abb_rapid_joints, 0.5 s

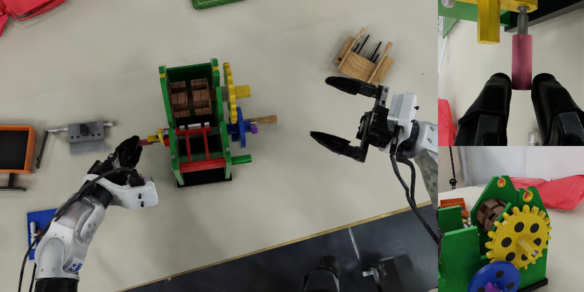R joints -19 -60 -6 4 66 6 58, 317 -174 207, 55 83 11, 83 -55 -1, 81. L joints -41 55 -32 17 18 -22 -20, 379 117 65, 67 -61 -43, -49 7 -87, 10. Camera 149 32 835, 24 -7 -97, -27 -96 0
T_ROB_R: MoveAbsJ [-19.1,-60.2,-5.9,4.1,65.6,6.0,57.8], vmax, fine, tool0;
T_ROB_R: g_MoveTo 80.5;
T_ROB_L: MoveAbsJ [-40.8,55.3,-32.3,16.8,17.8,-22.3,-19.7], vmax, fine, tool0;
T_ROB_L: g_MoveTo 10.3;

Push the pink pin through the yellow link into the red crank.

T_ROB_R: g_MoveTo 81.2;
T_ROB_L: MoveAbsJ [-41.1,54.8,-32.5,15.8,17.8,-21.4,-20.2], vmax, fine, tool0;
T_ROB_L: g_MoveTo 0.0;
